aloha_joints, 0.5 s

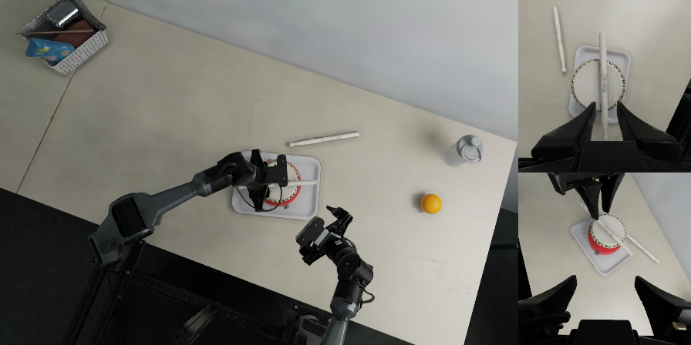R joints -9 69 -47 35 54 -91, 265 -206 192, 38 44 -81, 91 -36 23, 100. L joints -43 115 -99 -11 63 26, 323 -41 161, 12 -29 -95, -91 -42 2, 33. Camera 120 -106 1387, 18 8 -98, 37 -93 0
[-0.755, 2.004, -1.735, -0.191, 1.104, 0.462, 0.33, -0.150, 1.204, -0.817, 0.612, 0.939, -1.589, 1.00]

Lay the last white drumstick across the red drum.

[-0.753, 1.996, -1.746, -0.182, 1.122, 0.450, 0.34, -0.150, 1.204, -0.817, 0.612, 0.939, -1.589, 1.00]
